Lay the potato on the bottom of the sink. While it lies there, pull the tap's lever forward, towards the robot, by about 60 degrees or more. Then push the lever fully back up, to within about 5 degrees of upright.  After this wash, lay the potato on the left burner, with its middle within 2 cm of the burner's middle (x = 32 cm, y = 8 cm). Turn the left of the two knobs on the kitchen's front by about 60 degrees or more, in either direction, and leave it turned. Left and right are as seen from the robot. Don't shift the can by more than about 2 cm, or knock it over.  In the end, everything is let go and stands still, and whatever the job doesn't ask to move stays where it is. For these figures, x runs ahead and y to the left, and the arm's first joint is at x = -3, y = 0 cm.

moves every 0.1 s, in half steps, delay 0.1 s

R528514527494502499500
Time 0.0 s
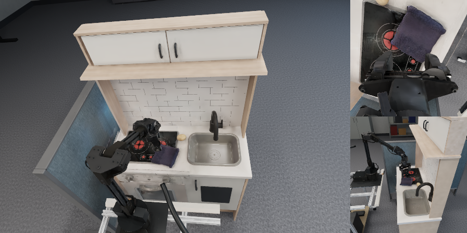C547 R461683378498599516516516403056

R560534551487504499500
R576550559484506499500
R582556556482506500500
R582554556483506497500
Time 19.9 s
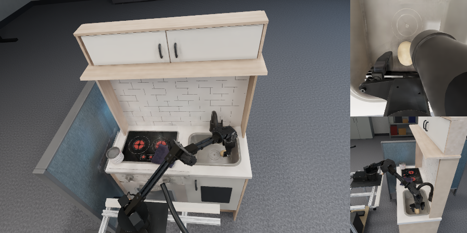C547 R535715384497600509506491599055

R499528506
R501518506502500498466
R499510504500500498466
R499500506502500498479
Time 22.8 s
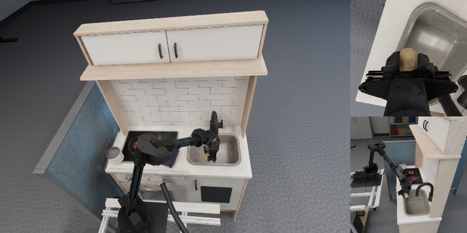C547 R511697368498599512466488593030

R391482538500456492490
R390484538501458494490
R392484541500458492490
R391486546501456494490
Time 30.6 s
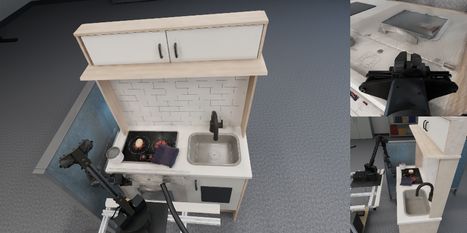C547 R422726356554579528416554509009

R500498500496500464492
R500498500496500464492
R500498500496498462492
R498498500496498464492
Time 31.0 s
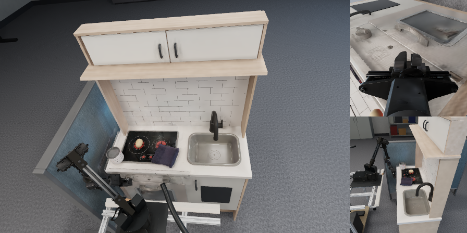C547 R423725356574562526434575507009

R498498500498500464492
R498498498498500464492
R496500499498500480492
R496502499499500494492
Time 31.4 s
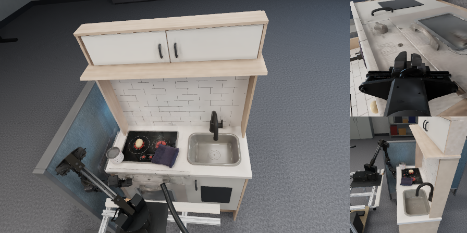C547 R423724356587543525455589505009

R496502499
R496502499
R496502501
hold
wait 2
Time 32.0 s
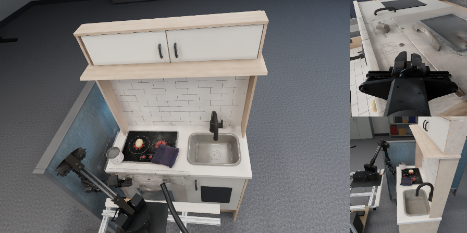C547 R423724356588541525457590505009

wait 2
R498500500500500500520
R498500500500500500520
R500500500500500500515
hold
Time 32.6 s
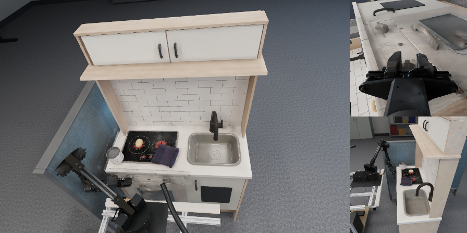C547 R423724356588542524456589506027

R503500497
hold
hold
R500486482500500510514
R496472464502500520514
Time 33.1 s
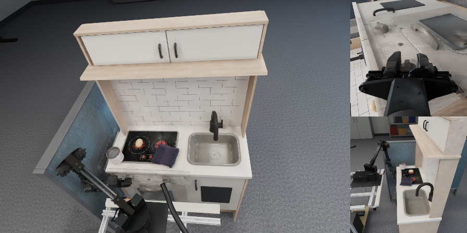C547 R423724356587543524455589506031

R498456472505500532511
R497448488507500541505
R502444498507502543506
R503444497507502541500
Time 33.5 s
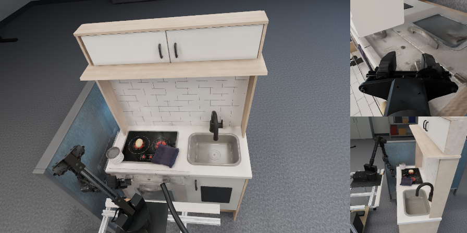C547 R422717351575560527436577506045

R506444499507502541505
R506446501505502544500
R506446501505504542506
R506444501505504542505
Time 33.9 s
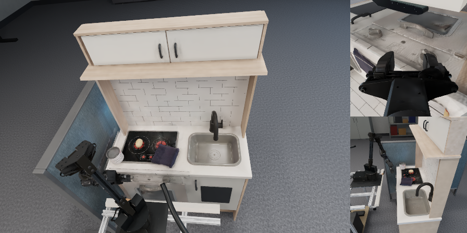C547 R423707351555578530417555509051

R506460499505504532500
R508472498505504522500
R505488497501502512500
R503496497499502506500
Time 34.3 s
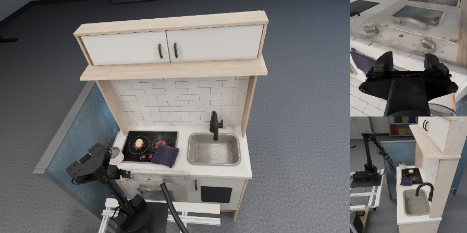C547 R423699352539586532408538510055

R503500495
R501500496
R501500496
R503500495
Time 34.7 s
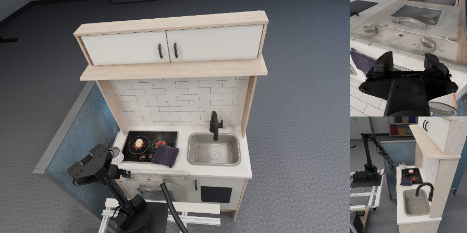C547 R424699352538587532408537510055

R503500497
hold
hold
hold
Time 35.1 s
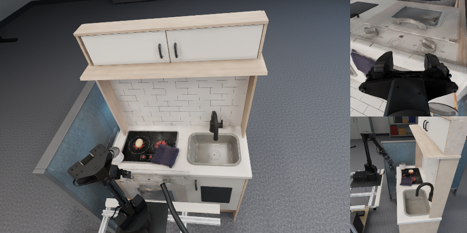C547 R424699352538587531408537510055

hold
hold
hold
hold
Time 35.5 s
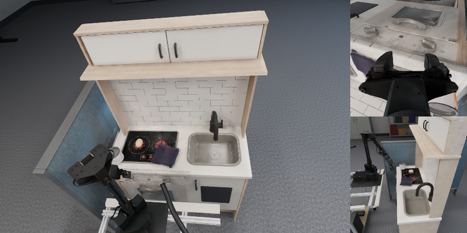C547 R424699352538587531408537510055

hold
hold
hold
hold
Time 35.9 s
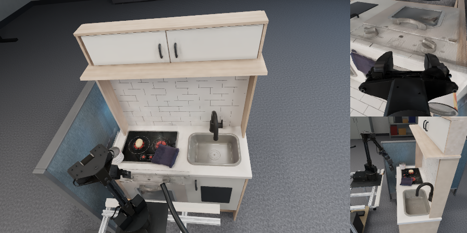C547 R424699352538587531408537510055

hold
hold
hold
hold
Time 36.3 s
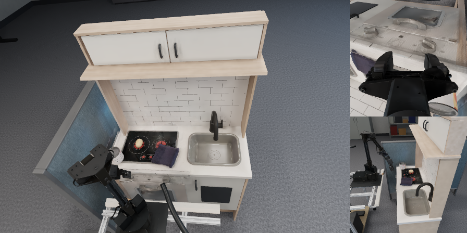C547 R424699352538587531408537510055

done
